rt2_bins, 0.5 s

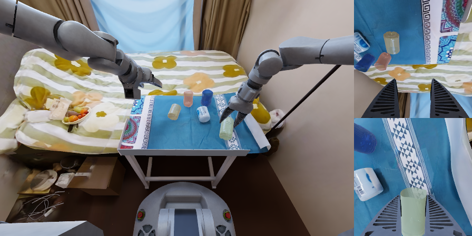R 511 -229 43, -3 18 -98, -31 -94 -16, 62. L 622 159 201, 62 -19 -76, 16 98 -11, 86. Base. Head 0 51. Camera 47 25 631, 65 1 -76, 1 -100 -1

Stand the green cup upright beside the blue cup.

0 156 122 176 121 70 138 132 128 128 128 128 128 128 69 128 128 128 128 128
